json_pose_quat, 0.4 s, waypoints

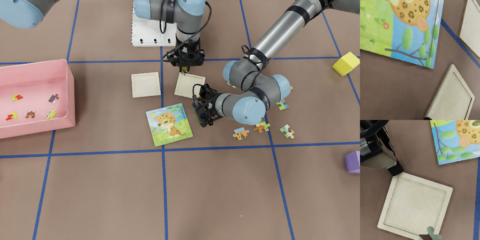R 297 82 72, -1 0 -100, 5 -100 0, 27. L 401 142 18, -57 -30 -76, -68 -35 65, 0. Camera 849 2 815, -41 6 -91, 6 100 4
{"right": {"position": [0.297, 0.082, 0.072], "rotation": [0.002, 1.000, 0.024, -0.004], "gripper": 0.027}, "left": {"position": [0.401, 0.142, 0.018], "rotation": [0.297, 0.801, -0.488, -0.177], "gripper": 0.000}}

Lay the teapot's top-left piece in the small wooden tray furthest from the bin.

{"right": {"position": [0.295, 0.086, 0.030], "rotation": [0.002, 0.992, -0.123, -0.004], "gripper": 0.000}, "left": {"position": [0.401, 0.143, 0.018]}}
